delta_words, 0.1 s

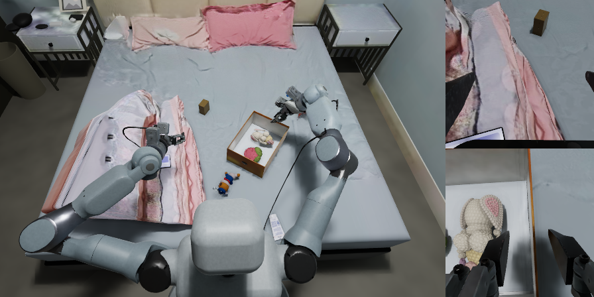R 255 1026 820, -43 86 26, 53 1 85, 41. L -236 865 626, 8 57 82, 100 -2 -9, 101. Camera 1153, -1 85 53, 100 2 0

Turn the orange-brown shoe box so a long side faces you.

R left 8 down 21 away 7 tipaway 0 close 1
